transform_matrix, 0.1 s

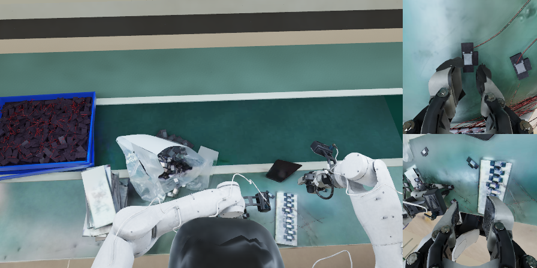R 462 -335 181, 17 41 -90, -10 -90 -43, 34. L 384 -130 13, 4 -25 -97, -99 -15 0, 16. Camera 76 20 1224, 48 1 -88, 3 -100 1
right matrix: 0.981 -0.097 0.167 0.462 -0.158 -0.899 0.407 -0.335 0.111 -0.426 -0.898 0.181; gripper: 0.034
left matrix: 0.143 -0.989 0.037 0.384 -0.956 -0.148 -0.252 -0.130 0.254 0.001 -0.967 0.013; gripper: 0.016

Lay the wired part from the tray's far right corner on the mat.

right matrix: 0.981 -0.097 0.168 0.462 -0.159 -0.900 0.406 -0.335 0.111 -0.425 -0.898 0.180; gripper: 0.033
left matrix: 0.140 -0.990 0.036 0.383 -0.957 -0.144 -0.252 -0.131 0.255 0.001 -0.967 0.012; gripper: 0.000
